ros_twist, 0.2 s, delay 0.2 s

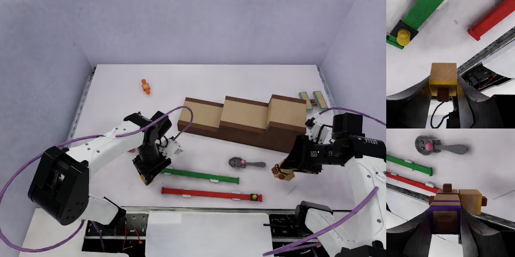R 160 -252 143, 36 45 -82, -6 -87 -50, 31. L 144 208 69, -18 -5 -98, -76 -63 17, 31. Camera -110 32 836, 51 2 -86, 1 -100 -2

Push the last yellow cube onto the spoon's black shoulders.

right_twist: {linear: {x: -0.023, y: 0.113, z: 0.063}, angular: {x: 0.41, y: 0.17, z: 0.13}}
right_gripper: {position: 0.000}
left_twist: {linear: {x: 0.004, y: -0.032, z: 0.032}, angular: {x: 0.00, y: 0.17, z: 0.44}}
left_gripper: {position: 0.000}
